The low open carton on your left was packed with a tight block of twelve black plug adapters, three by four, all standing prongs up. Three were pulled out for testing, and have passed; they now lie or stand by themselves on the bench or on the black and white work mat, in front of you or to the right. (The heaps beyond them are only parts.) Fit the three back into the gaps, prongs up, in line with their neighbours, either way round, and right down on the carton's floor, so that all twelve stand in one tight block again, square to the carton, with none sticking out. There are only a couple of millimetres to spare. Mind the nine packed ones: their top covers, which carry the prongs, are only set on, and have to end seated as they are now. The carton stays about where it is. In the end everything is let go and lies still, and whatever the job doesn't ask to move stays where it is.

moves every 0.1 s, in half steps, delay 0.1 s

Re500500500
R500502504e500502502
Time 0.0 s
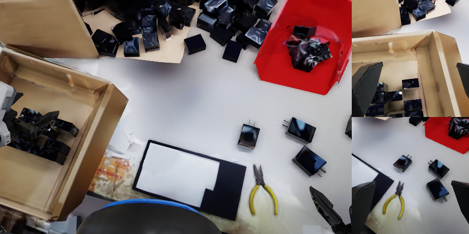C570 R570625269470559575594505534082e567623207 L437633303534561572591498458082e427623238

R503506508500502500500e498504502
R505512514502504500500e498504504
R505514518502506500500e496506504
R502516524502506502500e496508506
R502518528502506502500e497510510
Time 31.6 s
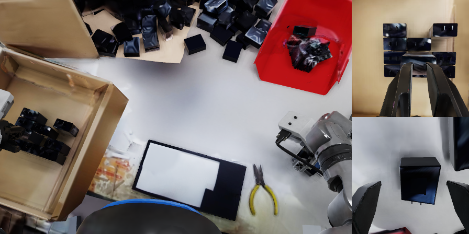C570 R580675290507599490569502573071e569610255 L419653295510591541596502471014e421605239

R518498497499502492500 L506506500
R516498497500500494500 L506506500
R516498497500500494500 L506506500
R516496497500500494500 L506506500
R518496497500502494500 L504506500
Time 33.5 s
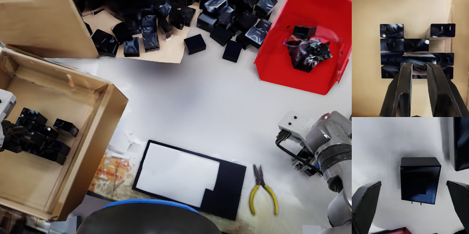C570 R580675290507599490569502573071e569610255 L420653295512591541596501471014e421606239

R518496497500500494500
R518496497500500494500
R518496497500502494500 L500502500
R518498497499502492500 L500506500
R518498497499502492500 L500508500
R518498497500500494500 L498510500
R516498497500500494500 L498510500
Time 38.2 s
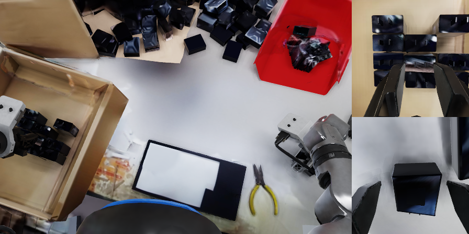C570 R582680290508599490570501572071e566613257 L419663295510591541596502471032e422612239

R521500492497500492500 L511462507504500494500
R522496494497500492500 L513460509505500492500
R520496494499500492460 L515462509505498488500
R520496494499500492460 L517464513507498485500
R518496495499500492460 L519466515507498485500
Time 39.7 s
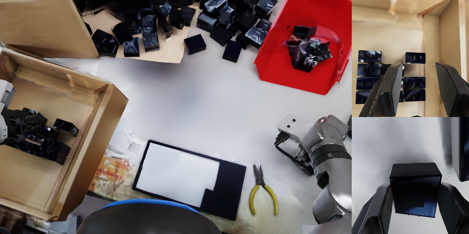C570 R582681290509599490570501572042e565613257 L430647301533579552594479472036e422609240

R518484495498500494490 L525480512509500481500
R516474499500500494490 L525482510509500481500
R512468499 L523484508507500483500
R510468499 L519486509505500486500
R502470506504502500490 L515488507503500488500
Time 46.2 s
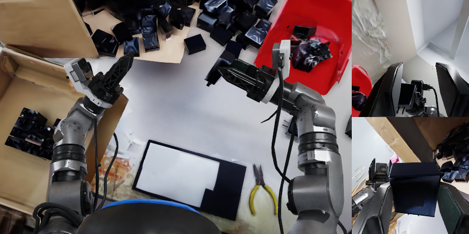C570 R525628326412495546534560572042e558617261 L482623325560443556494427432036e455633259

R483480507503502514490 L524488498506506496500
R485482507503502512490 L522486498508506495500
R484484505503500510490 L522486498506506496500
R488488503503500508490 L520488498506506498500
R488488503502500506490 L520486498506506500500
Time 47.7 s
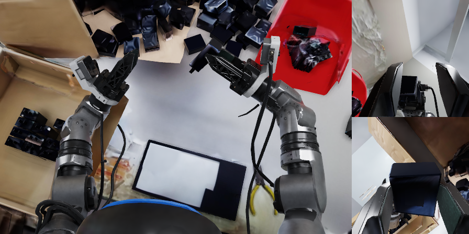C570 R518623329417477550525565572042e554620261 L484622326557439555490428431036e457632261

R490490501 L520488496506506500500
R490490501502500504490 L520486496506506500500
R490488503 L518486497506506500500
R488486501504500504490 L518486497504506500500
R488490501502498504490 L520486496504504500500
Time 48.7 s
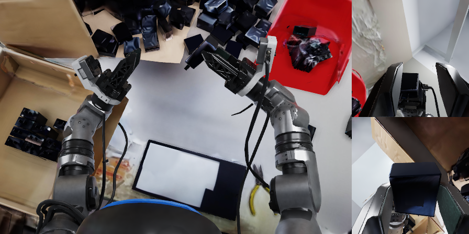C570 R517621330418473551523566571042e552621262 L485622326557439555490428431036e458632261

R494494498 L514486497506504500500
R494494498 L514488497504504500500
R494494498 L514486497504504502500
R496496498 L514488497504504502500
R496498500 L514490495504506500500
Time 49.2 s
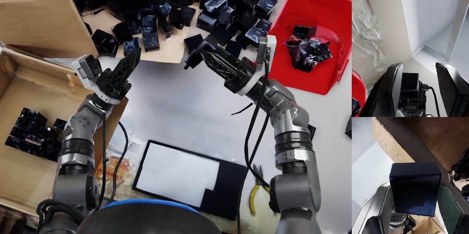C570 R516621330418473550522566572042e552621262 L485621326557439554490429431036e458631261

R498498500 L514490495504506500500
L514492495504504500500
L514490495504504500500
L514490495504504500500
L514488497504504500500
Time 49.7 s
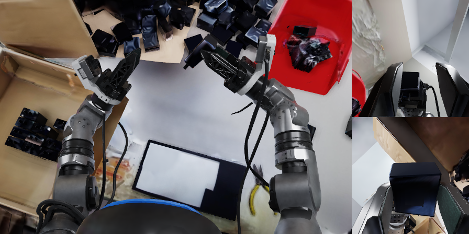C570 R516620330418472550522566572042e552620262 L485622326557439554490429431036e458632261

L514488497504506500500
L514490497504506500500
L514490497504506500500
L514488497506504500500
L516486497506504502500
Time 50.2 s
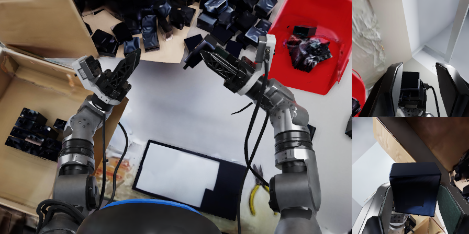C570 R516620330418472550522566572042e552620262 L485622326557439555489428431036e458632261

L516486497506504502500
L516486497504506502500
L516488497504506500500
L516488495504506500500
L516488495504506500500
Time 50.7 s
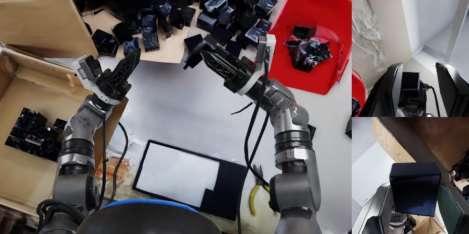C570 R516620330418472550522566572042e552620262 L485622326557439555490429431036e458632261

L516486495506506500500
R490492503500502506490 L516488499504504500500
R480484506501504510490 L518486499504504500500
R477476508501504516490 L520484500504504502500
R477474510501504518490 L522480500506506500500
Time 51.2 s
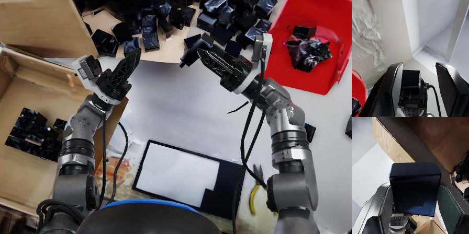C570 R514619330419470551521566572042e551621262 L485622326557439555490428431036e458632261

R479478510501504518490 L522480500506506500500
R483478509501504514490 L522482500504506500500
R485482509499504510490 L522486498504506500500
R485482509501504508490 L520484498504506500500
R480478506503502508490 L520484498506506500500
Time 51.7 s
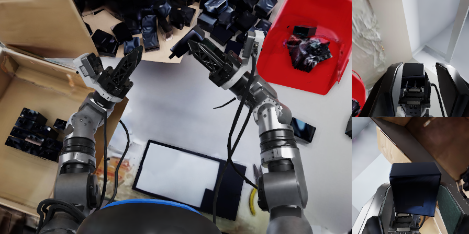C570 R509616332423464553517568571042e547622263 L486621327557439555490429431036e458631262

R482480505503500508490 L520484496504506500500
R484482505501500508490 L520486496504504500500
R486484505500502506490 L520484496506504500500
R488488505498502506490 L518486497504506500500
R488486503 L516488497504504500500
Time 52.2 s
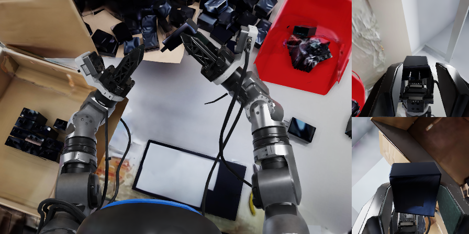C570 R506613334425461553516568572042e545622264 L487620327557439555490429431036e459631262

R488488503 L516486497504506500500
R490488503500500506490 L516484497506506500500
R490490503500500506490 L516486497504506500500
R492492505 L516486497506504500500
R492492503 L516484497506504500500
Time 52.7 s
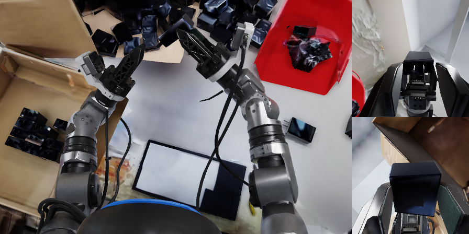C570 R504611334426459553514568572042e543621265 L487620327557439555490429431036e459631262

R492492503500500504490 L516486497506504500500
R492492501 L518486497504506500500
R492492503 L518486497504506500500
R492494503 L518486497504506500500
R490492503 L518484497506506500500
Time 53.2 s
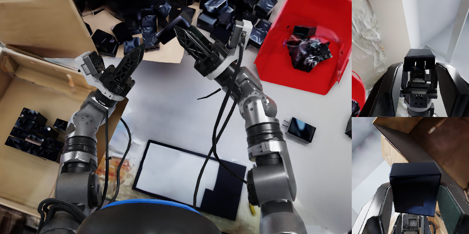C570 R503610335426458554514568572042e543621265 L487620327557439555490428431036e459631262

R490492501 L518484495506506500500
R490492503 L512488495
R490492503 L510490495
R490494503 L510494497
R494496500 L510494497
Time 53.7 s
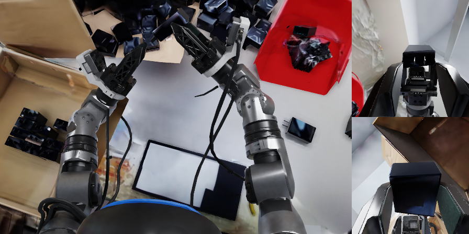C570 R502609336427458553514568572042e542620266 L488619327558438553489430430036e459631262

R496498498 L510494497
R496496498 L510492497
R496496498 L510490497
R496498498 L510492497
R496498498 L510490497
R496498498 L510492497
R496498498 L510490497
R496498498 L510490497
R496496498 L510490497
R496496498 L510490497
R498496498 L510492497
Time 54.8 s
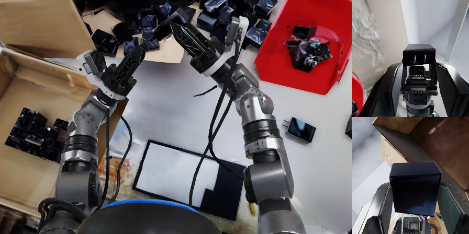C570 R502609336427458554514568572042e541620266 L488619327558438553489429430036e459631263

R498498498 L508492497
R498496498 L504494498
R498498498 L502494498
R498498498 L502498500
R498496498
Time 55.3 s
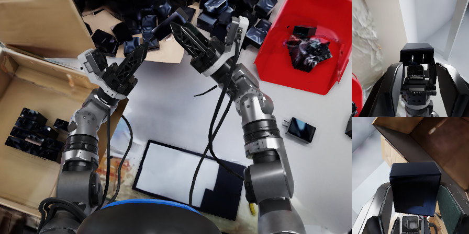C570 R502609336427458554514568572042e541620266 L489618327559438552489430429036e459630263

R498498498
R498498498
R498498498
R498496498
R498498498
R498498498
R498498498
R498498498
R498498498 L506496502
R498498498 L512494505
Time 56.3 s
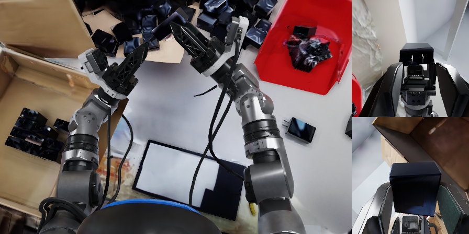C570 R502609336427458554514568572042e541620266 L489618327559438552488430429036e460630263

R498498498 L517490509
L519488513498500500500
L519492513
L519492511498500498500
L515492509
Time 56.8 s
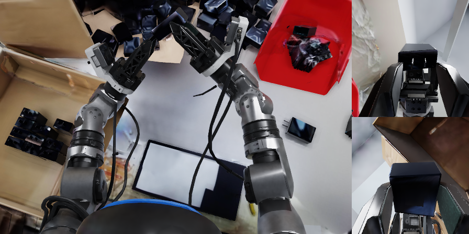C570 R501609336427458553513568572042e541620266 L493616329558437551487430430036e462629264

L513494509
L506498505
L504502504
L502502502498498502464
L502502500498500502464
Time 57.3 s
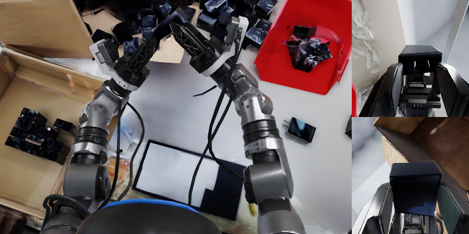C570 R502609336427457553513568572042e541620266 L495615330558437552487430430029e463628265

L502500500500500500479
L500502500498500500487
L500502500498500500487
L500502500500500500487
R498500500500500502525
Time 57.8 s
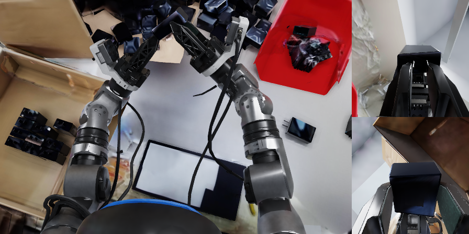C570 R502609336427457554513568572042e541620266 L495614330558437552487430429014e463628265

R498500500500500502525
R500500500500500500521
R504502504
R504502504
R504502504
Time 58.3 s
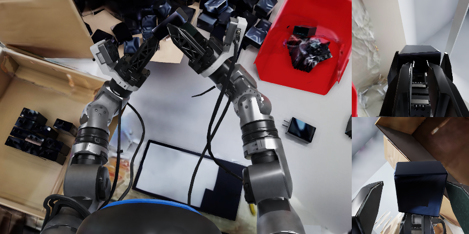C570 R501608335427457553512568573066e541620266 L495615330557437552487430430014e463628265

R504500504
R514506497 L496502498500500502490
R521512492 L492506497498500504490
R527514488 L486508495
R527510486 L481512493498500506490
R527510486 L480514496498500506490
R527508486500502502515 L477514494499502510490
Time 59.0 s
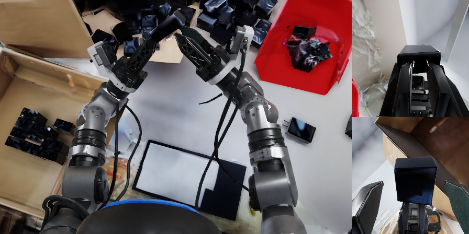C570 R505612332426458553513568572066e544623263 L493616329558438552488430430014e462629264

R529508488500502502515 L473518492499504512490
R529512488502502496507 L469522492497504516490
R529514490503502490500 L469522492495504516490
R529516490503500488500 L467522493495504516490
R525518492503500486500 L469520492495504516490
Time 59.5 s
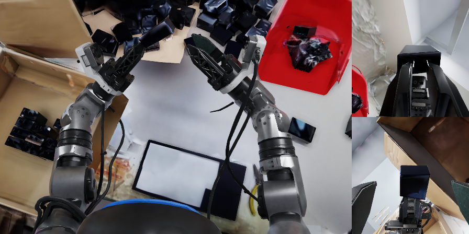C570 R510614329425459552514567573081e548625260 L488618328565444551492429430014e457628264

R526522494503500482500 L469518492495502518490
R528526494504500478500 L467518493496502520490
R530528494504500476500 L465518493498502520490
R530528496502500478500 L467516493496504520490
R530528496502502478500 L467516495496504520490
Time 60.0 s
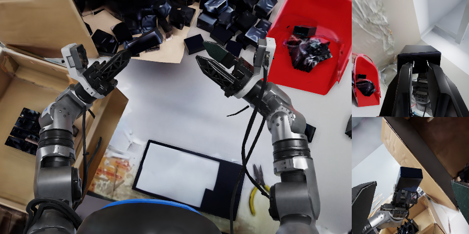C570 R515618327419468548521561576081e553623259 L482622326574455550501427432014e451626264

R532528497504502476500 L465514495496502520490
R532526497504502474500 L465514495496500520490
R534526497504502472500 L463514493496500520490
R534522497504502472500 L463514491496502522490
R534522497506502471500 L463514493494502523490
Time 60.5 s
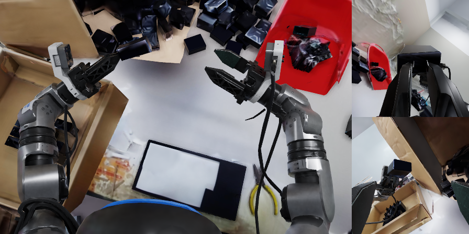C570 R520622325414481546529555578081e557621258 L476624325581466549509426433014e446623264

R532522497506504471500 L463514493494500525490
R534522497504504472500 L461514493494498525490
R534520497504504472500 L461512493496500524490
R536522497504504472500 L463512491494500525490
R536522497504502472500 L461514491494498525490
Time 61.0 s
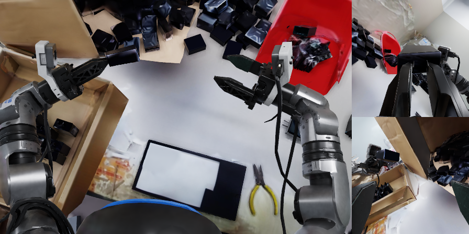C570 R526627323411500545540545580081e562618257 L469627323587485547522427435014e441619264

R536522497504504472500 L461512491494498525490
R536520497502504472500 L461514491492496525490
R538516497504504472500 L459512491492496525490
R538520497502504472500 L459510491494496527490
R538520497502506472500 L459512491492496527490
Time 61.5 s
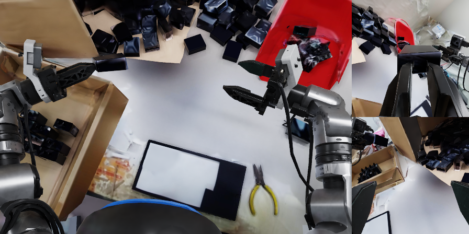C570 R532631321412518544547534581081e565616255 L462630321588503548536430438014e438615262

R538520497502506472500 L461508491494496527490
R540518497502506470500 L461508489494496527490
R540518497500506472500 L461508489492496527490
R540520495500506472500 L459510489490494527490
R540520495500506472500 L457512489490494527490
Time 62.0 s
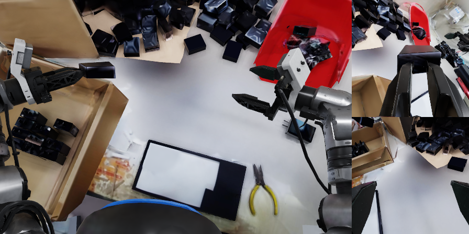C570 R537635319418536544553524581081e569613253 L456632319585523547549435442014e434612261

R542518497500506472500 L457508489492494527490
R542516497498506472500 L457508489492492529490
R544518496498506472500 L459508487490492529490
R544516496500506472500 L459508487490492529490
R544516496500506472500 L457512485488492529490
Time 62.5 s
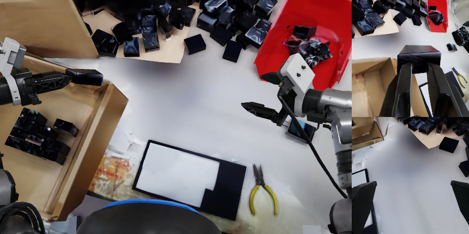C570 R543640317426552543557514581081e571610251 L449634317578542546563443446014e431609259

R544516496498506472500 L457508485488492529490
R544516494498506472500 L455506486488492529490
R544514496498506472500 L455508486488490529490
R544512496500506472500 L455508486488490529490
R546514496498506472500 L455508484488490529490
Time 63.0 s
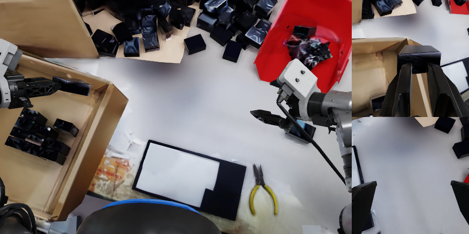C570 R549644314437567540558506581081e573608250 L443636313566562543574454452014e429606257

R546510498498506474500 L455506484486490531490
R546512496498506472500 L454508482486490531490
R546510498498506472500 L454508482484488531490
R546510496498504472500 L452508482484488531490
R548510496498504474500 L452508482484488531490
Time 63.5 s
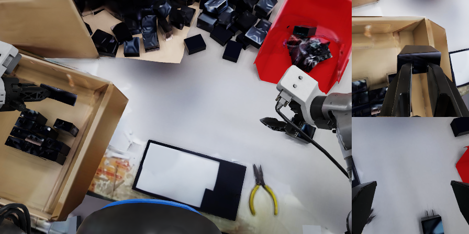C570 R554648312451579536558498582081e574605249 L436638310550578537584466458014e428602257

R548510496498504474500 L452510478482488532490
R546510498498504474500 L454510476482488530490
R546510498498504472500 L454510476482488530490
R548510496498504472500 L454510476482488530490
R550508496498504474500 L458512479486488525490
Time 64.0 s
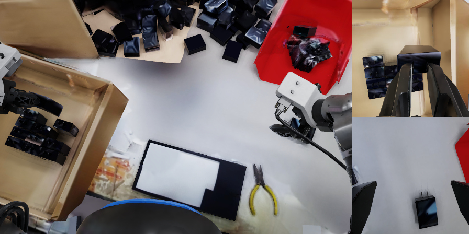C570 R560652309465588531555493583081e574604250 L430640306530591528591481464014e429600258

R550508496498504474500 L462516481488488521490
R548508496498504474500 L471518492495490516490
R550510496496504474500 L476522500499492514490
R548510496496502474500 L482526505503494510490
R550510496496504474500 L485524507503494510490
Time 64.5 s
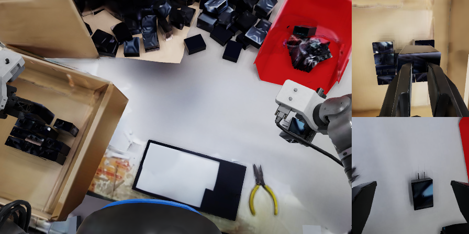C570 R566655307480595526552488585081e574603250 L426644304518596522594490468014e429600258

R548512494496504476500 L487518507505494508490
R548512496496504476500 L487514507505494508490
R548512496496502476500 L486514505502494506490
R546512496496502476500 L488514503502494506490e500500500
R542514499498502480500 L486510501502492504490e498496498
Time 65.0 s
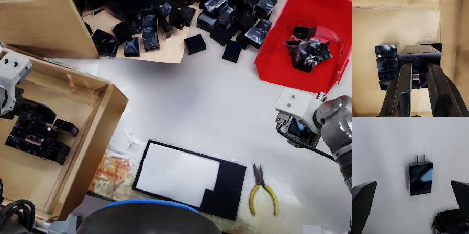C570 R571659305493598520548485587081e574603251 L426648306513596524594495468014e430603259

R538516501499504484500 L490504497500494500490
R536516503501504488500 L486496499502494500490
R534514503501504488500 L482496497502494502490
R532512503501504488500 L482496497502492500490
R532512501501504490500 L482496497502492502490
